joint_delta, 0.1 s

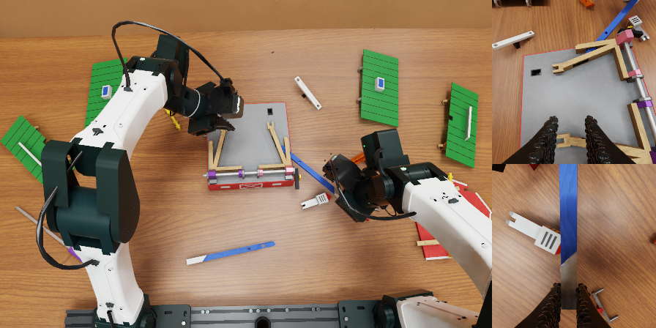R joints 8 83 42 -39 -9 -37, 249 -194 59, 15 16 -98, 72 -70 -1, 11. L joints -10 123 97 -55 44 84, 415 62 128, 0 -70 -71, -99 10 -10, 23. Camera 67 33 789, 35 0 -94, -2 -100 0

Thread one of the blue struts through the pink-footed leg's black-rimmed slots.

R502516517504495497489 L500500500500500500501
